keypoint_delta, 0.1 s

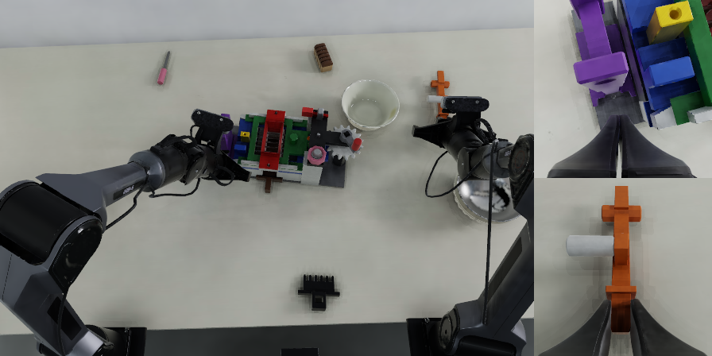R 378 806 481, 8 63 77, 99 0 -10, 14. L -115 777 370, 16 91 39, 93 0 -37, 0. Camera 830, -2 92 40, 100 2 0

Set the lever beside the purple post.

R500473499512500499485500501 L500500500500500500500500500
